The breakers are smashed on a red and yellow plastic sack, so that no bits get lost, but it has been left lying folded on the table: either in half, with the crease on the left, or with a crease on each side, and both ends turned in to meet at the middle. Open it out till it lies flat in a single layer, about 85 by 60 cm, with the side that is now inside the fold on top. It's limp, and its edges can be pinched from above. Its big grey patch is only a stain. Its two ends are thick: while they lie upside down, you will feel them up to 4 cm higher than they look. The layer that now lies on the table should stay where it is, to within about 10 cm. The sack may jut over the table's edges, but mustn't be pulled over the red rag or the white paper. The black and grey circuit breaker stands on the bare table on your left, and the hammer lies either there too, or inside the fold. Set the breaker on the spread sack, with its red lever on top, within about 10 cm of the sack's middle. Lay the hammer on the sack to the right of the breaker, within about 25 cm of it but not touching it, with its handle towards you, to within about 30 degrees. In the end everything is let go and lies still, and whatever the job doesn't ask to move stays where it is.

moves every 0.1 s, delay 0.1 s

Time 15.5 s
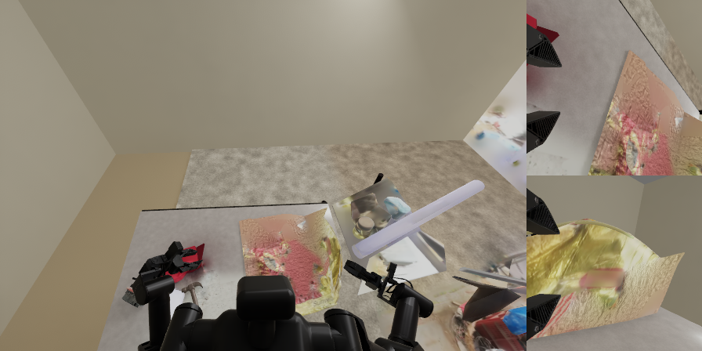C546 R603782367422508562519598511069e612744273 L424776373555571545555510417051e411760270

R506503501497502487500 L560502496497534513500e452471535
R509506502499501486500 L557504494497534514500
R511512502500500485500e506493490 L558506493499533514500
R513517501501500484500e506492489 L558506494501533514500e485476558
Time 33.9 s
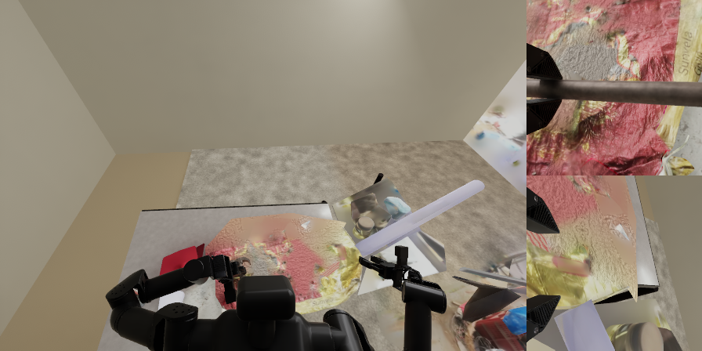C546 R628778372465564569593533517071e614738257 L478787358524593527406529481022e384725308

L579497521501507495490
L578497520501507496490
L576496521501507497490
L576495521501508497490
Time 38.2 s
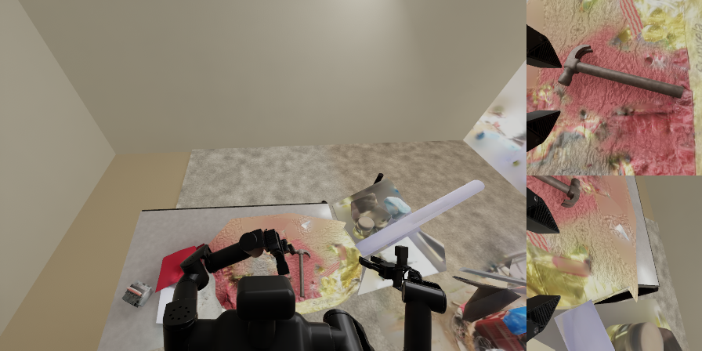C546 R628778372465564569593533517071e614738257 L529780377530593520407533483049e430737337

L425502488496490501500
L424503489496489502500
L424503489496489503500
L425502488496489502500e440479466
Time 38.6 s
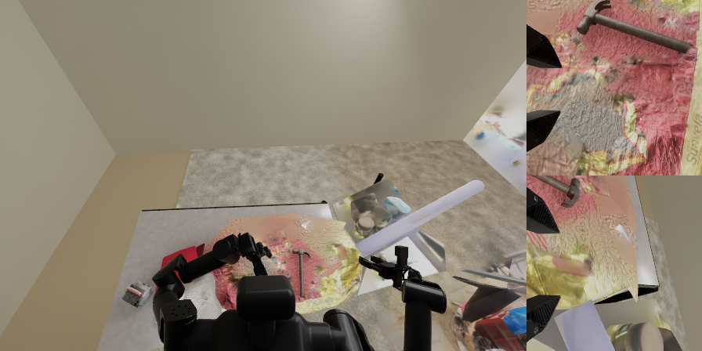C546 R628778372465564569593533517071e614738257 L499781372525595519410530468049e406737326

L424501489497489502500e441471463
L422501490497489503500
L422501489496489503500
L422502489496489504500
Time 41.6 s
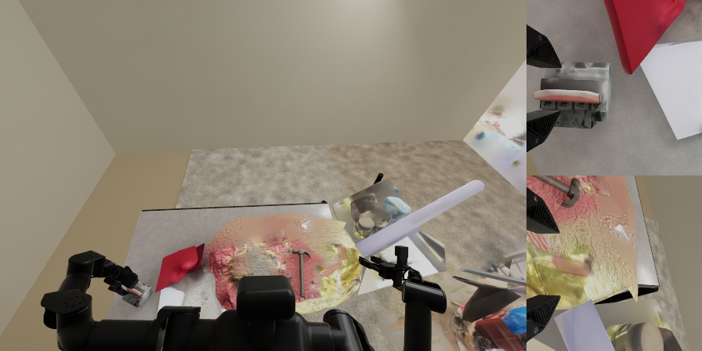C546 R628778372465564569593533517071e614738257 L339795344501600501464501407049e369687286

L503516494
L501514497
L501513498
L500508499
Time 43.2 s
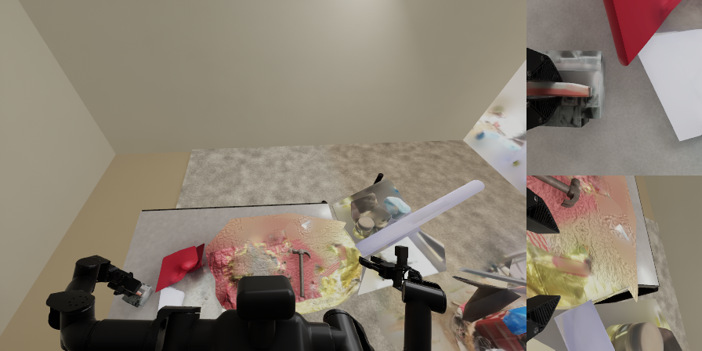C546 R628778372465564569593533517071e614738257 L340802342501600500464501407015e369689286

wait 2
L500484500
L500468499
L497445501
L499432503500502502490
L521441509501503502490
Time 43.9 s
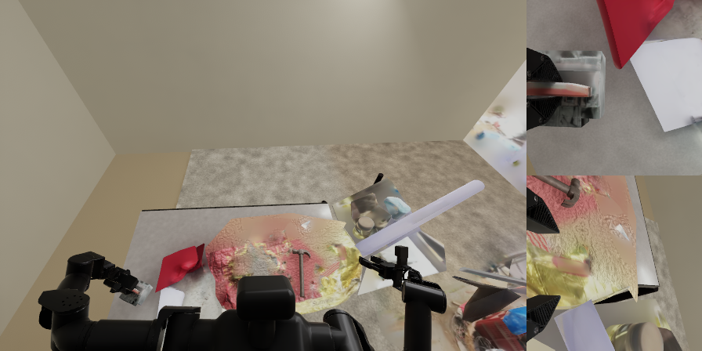C546 R628778372465564569593533517071e614738257 L342789341502600499464500407015e370680284

L541456514501503502490
L562477514501504500490
L565490515501504501490
L570497514500504500490
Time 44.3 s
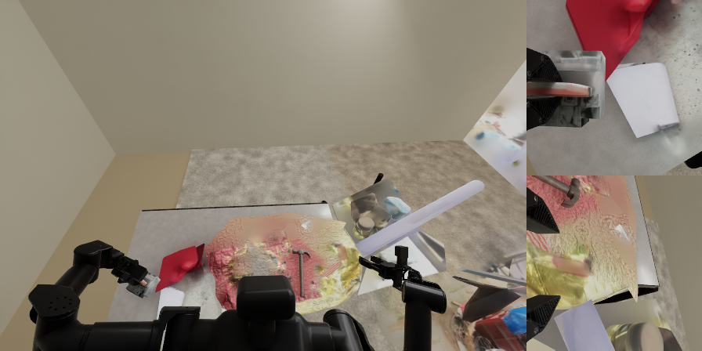C546 R628778372465564569593533517071e614738257 L359775346500600500461500408015e373667280

L570498515500504500490
L569498516501504500490
L571499516501504499490
L572500515501504499490
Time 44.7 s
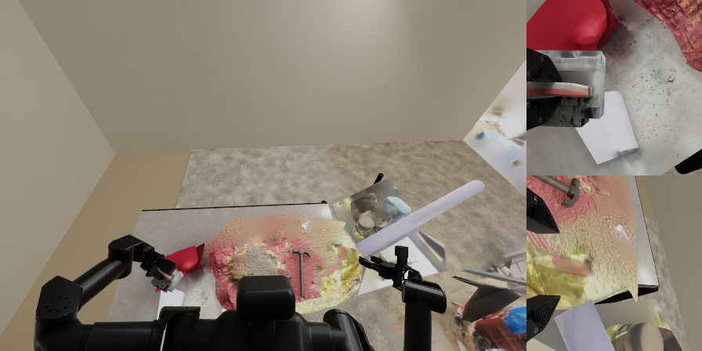C546 R628778372465564569593533517071e614738257 L386775352500600499458499409015e373667282

L572500515501504499490
L573500515501504499490
L574501516501504498490
L578502516501503497490
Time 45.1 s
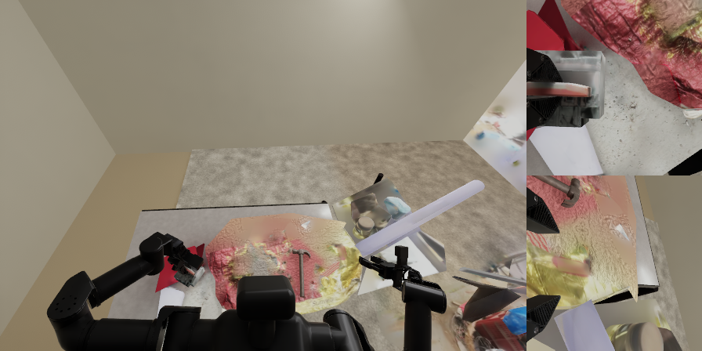C546 R628778372465564569593533517071e614738257 L412775358497600499454498411015e371686290

L583503516501502494490e537624538
L589499519502503494490
L585494522503504496490
L575492523503504499490e536496567
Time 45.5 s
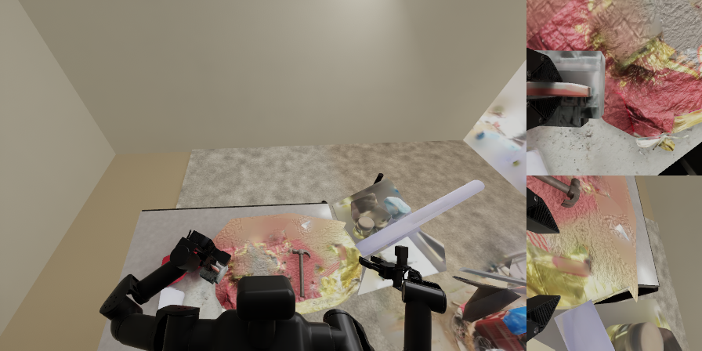C546 R628778372465564569593533517071e614738257 L442779362500600497452497412015e382725305

L571491523503504500490
L570491524504504500490
L572493522503504500490
L572495519502503500490e559491548
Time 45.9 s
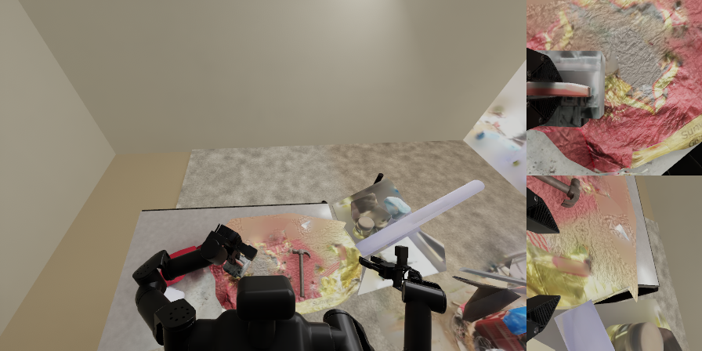C546 R628778372465564569593533517071e614738257 L470779370500600498449498414015e399725328

L572494519502503500490
L571496519502504500490
L572499518502503500490
L564516514502503499490e558494517
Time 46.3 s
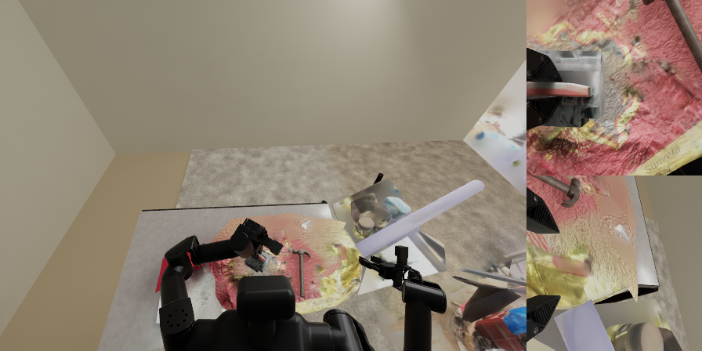C546 R628778372465564569593533517071e614738257 L498779376500600498445499416015e422724343

L556530512501503499490e551497509
L536534510
L526532507501501501490
L514525502
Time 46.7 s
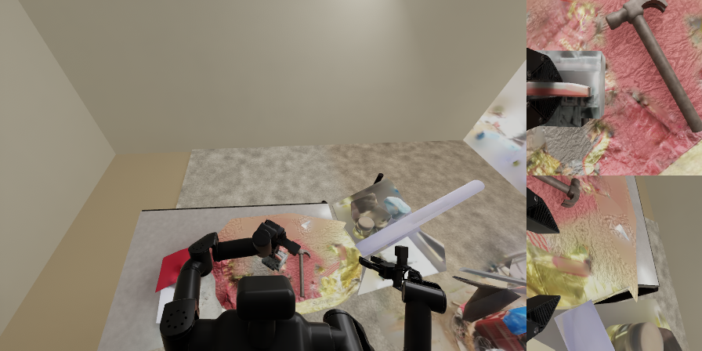C546 R628778372465564569593533517071e614738257 L517791381501600500442500418015e440724347

L507517500e508499501
L503512502e502495502
L500509505
L500503505
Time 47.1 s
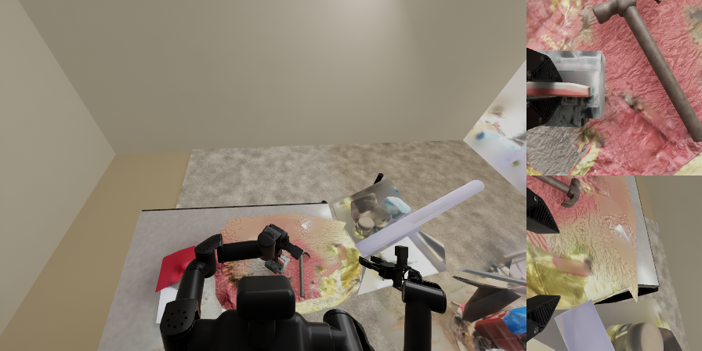C546 R628778372465564569593533517071e614738257 L519799381500600499442499419015e444726346

L501499502
L501498502
L501498502
L501498502
L501498502
L500498502
L500498502
L500498502
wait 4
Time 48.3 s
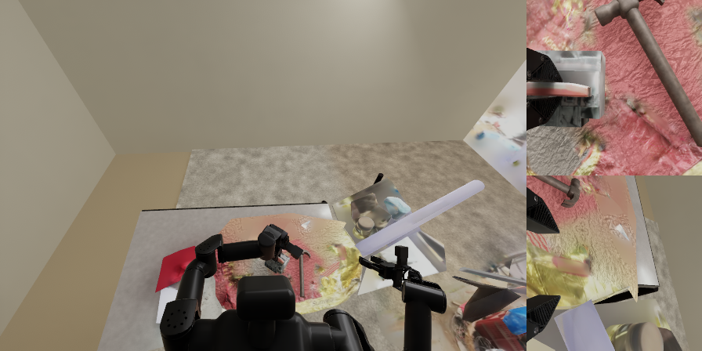C546 R628778372465564569593533517071e614738257 L519800382500600500442500418015e444726346

hold
L500500500500500500536
L500500500500500500536
L500501499500500500531
L499502498500500500513
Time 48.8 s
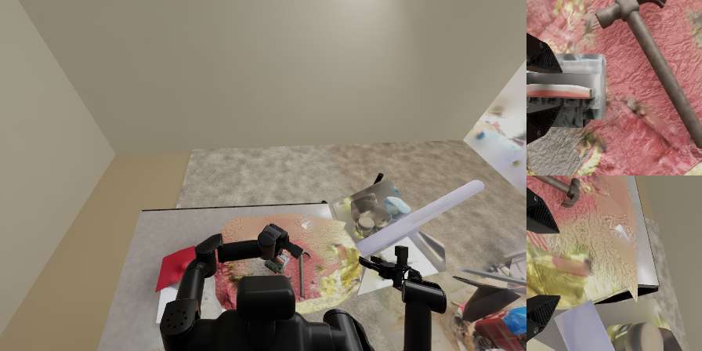C546 R628778372465564569593533517071e614738257 L520799382500600500442500418042e444725346

L499502498
L499502499
L500502499
hold
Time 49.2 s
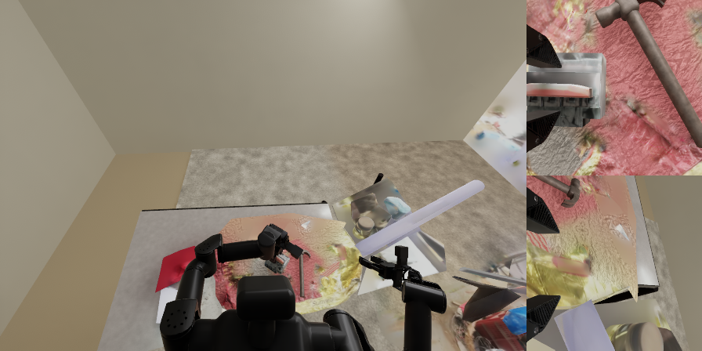C546 R628778372465564569593533517071e614738257 L520799382500600500442500418049e444725346

L499487499
L499472500
L484461500
L468459497
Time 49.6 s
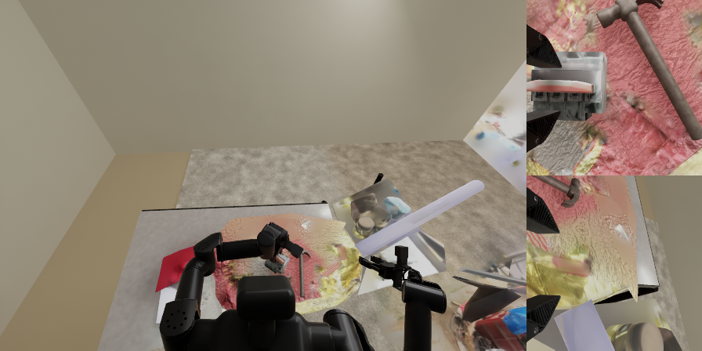C546 R628778372465564569593533517071e614738257 L518793380500600499442500418049e441723347

L451463496e448473504
L443465495e441470499
L444468498
L451472496
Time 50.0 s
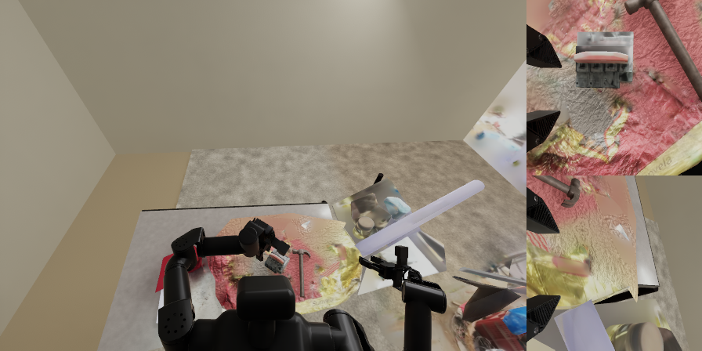C546 R628778372465564569593533517071e614738257 L500780377501600499442500419049e424714347

L467480496
L477486499e477479495
L489492499e489483499
L495493504
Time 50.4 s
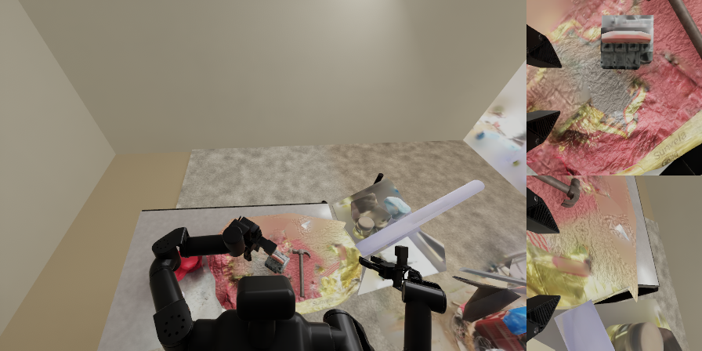C546 R628778372465564569593533517071e614738257 L488773375501600499442500418049e411709344

L500498501
hold
hold
hold
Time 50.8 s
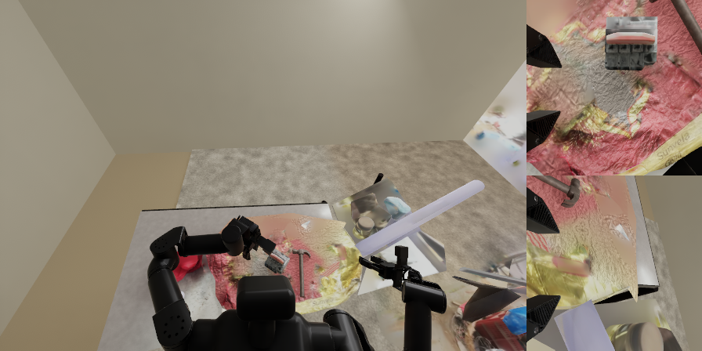C546 R628778372465564569593533517071e614738257 L487773375500600500442500418049e410707344

hold
hold
hold
hold
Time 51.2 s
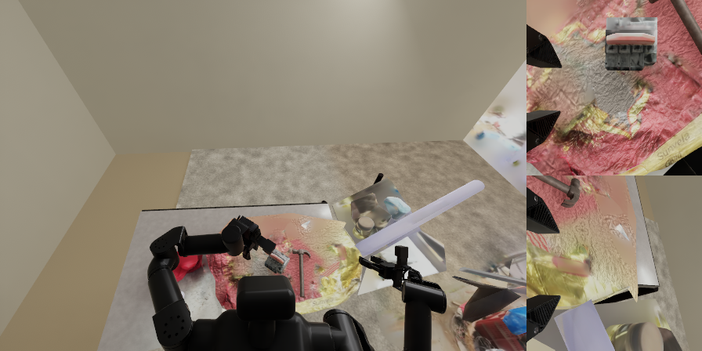C546 R628778372465564569593533517071e614738257 L487772375501600500442500418049e410707344

hold
hold
hold
hold
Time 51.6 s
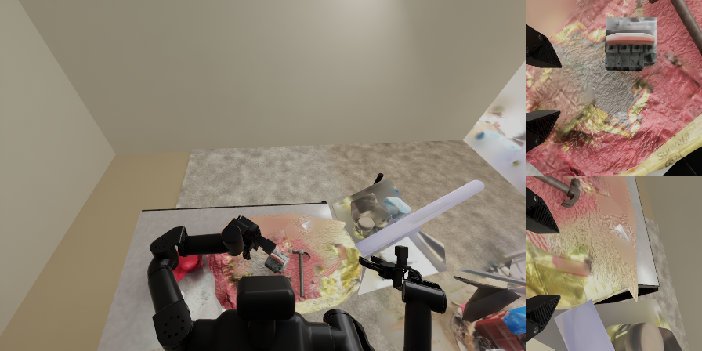C546 R628778372465564569593533517071e614738257 L487772375500600500442500418049e410707344

hold
hold
hold
hold
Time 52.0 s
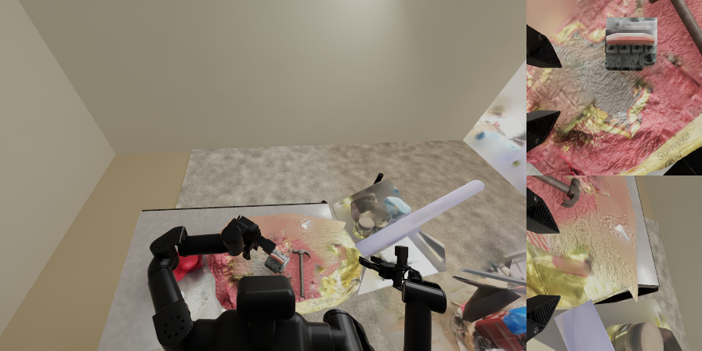C546 R628778372465564569593533517071e614738257 L487772375500600500442500418049e410707344

done
